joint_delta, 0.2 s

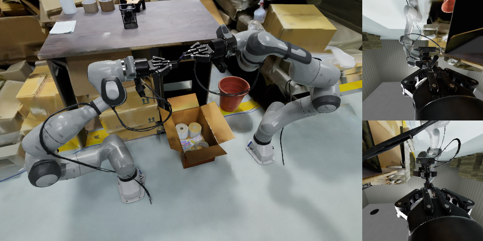R joints 42 -37 23 -116 82 148 -66, 110 72 780, -3 100 -7, -100 -3 0, 15. L joints -72 -68 2 -144 -42 154 43, 109 125 750, 4 -100 -7, 100 4 0, 10. Camera -572 286 1195, 62 -18 -76, -27 -96 0

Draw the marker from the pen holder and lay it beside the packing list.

R500499501499502502503531 L502500499501500498499490
